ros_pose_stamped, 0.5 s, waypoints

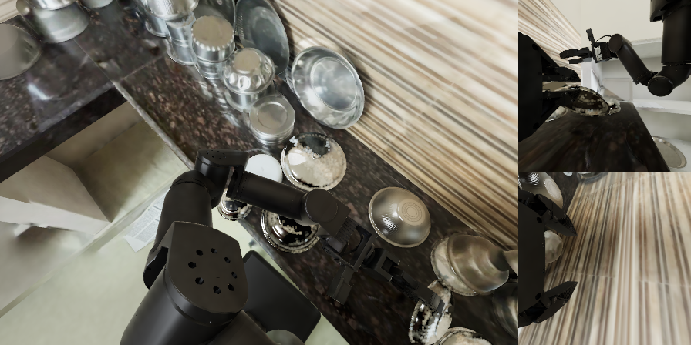R 481 -344 256, 94 23 -24, 25 -97 3, 103. L 288 -150 122, 8 -100 -3, -1 3 -100, 18. Camera 102 200 698, 27 24 -93, 66 -75 0
right_pose: {position: {x: 0.4813, y: -0.3438, z: 0.2559}, orientation: {x: -0.780, y: -0.108, z: -0.613, w: 0.065}}
right_gripper: {position: 0.1030}
left_pose: {position: {x: 0.2882, y: -0.1501, z: 0.1222}, orientation: {x: -0.029, y: 0.716, z: -0.697, w: 0.025}}
left_gripper: {position: 0.0177}

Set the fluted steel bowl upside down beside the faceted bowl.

left_pose: {position: {x: 0.2859, y: -0.1260, z: 0.0814}, orientation: {x: -0.033, y: 0.827, z: -0.561, w: 0.019}}
left_gripper: {position: 0.0566}
